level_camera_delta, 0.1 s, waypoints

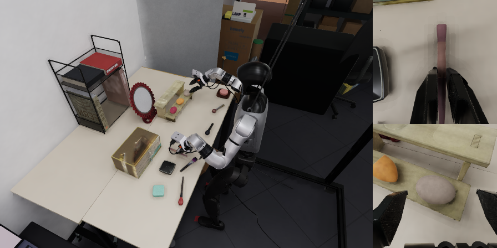R 28 867 1194, -79 61 1, 3 1 100, 82. L -44 947 729, -49 83 28, 51 1 86, 10. Camera 974, 0 71 70, 100 0 0

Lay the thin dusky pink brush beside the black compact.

R500501501500500501500 L483503478502487500490
